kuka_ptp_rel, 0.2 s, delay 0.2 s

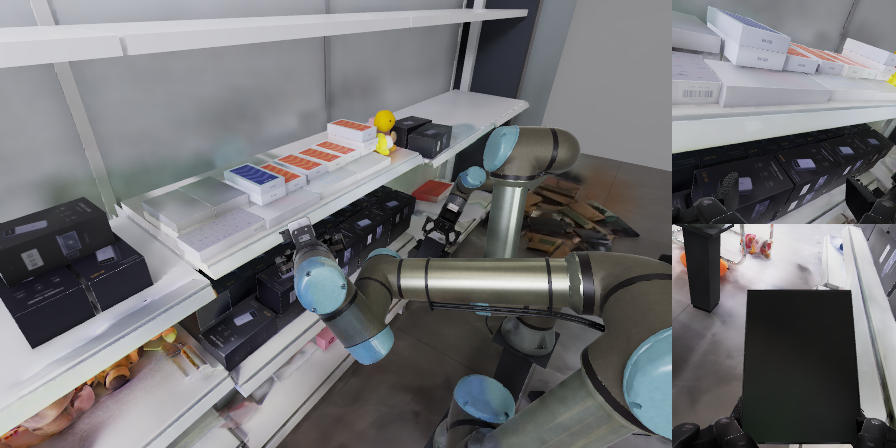R joints 37 -76 112 -84 -63 8, 403 -346 18, 1 76 -65, 95 21 25, 72. L joints 109 -109 124 -154 -143 199, 426 293 348, 69 -61 -39, -55 -79 27, 87. Camera -66 779 830, 55 -65 -52, -76 -65 0

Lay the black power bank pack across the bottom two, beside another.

R: PTP_REL {A1 2.81, A2 -5.19, A3 1.72, A4 4.55, A5 4.26, A6 0.63}
R: GRIP(31.8)
L: PTP_REL {A1 -8.14, A2 -3.05, A3 1.86, A4 2.12, A5 4.33, A6 8.28}
L: GRIP(87.6)
